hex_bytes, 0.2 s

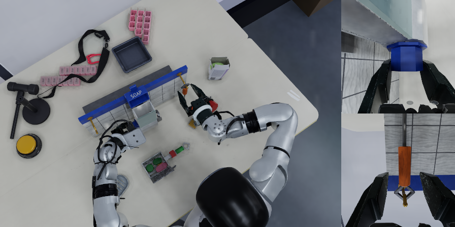R 51 981 376, -48 26 84, -87 0 -49, 44. L -125 1059 272, 35 68 64, 41 50 -76, 37. Camera 1139, 0 96 29, 100 0 0

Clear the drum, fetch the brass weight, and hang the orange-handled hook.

8127FC7687F082784B74F8008008007F97FC806FFF
